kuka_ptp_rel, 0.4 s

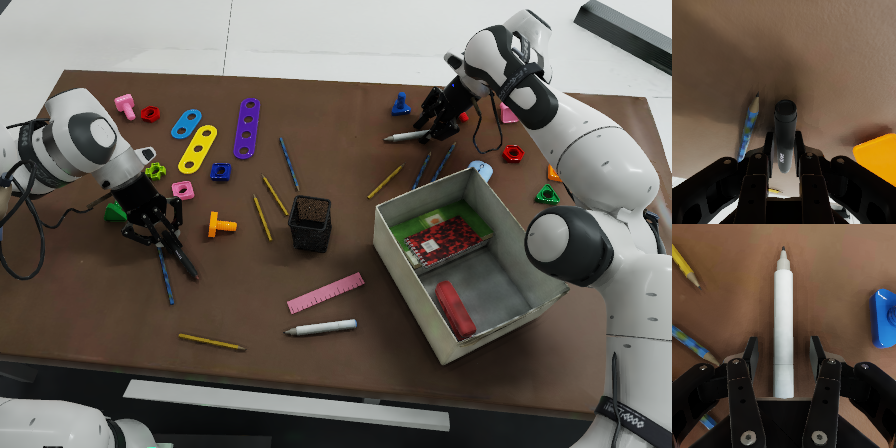R joints -4 71 29 -35 7 100 -97, 761 -165 13, -15 55 -82, 97 25 -1, 47. L joints -1 8 3 -130 -23 108 -27, 402 365 16, -41 -40 -82, 71 -71 0, 21. Camera -8 -38 847, 51 6 -86, 9 -100 -2

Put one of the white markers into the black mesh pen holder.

R: PTP_REL {A1 0.00, A2 -0.01, A3 0.00, A4 -0.04, A5 0.00, A6 0.12, A7 0.00}
R: GRIP(47.2)
L: PTP_REL {A1 0.12, A2 -2.14, A3 0.15, A4 0.67, A5 0.57, A6 -2.52, A7 -0.51}
L: GRIP(0.0)
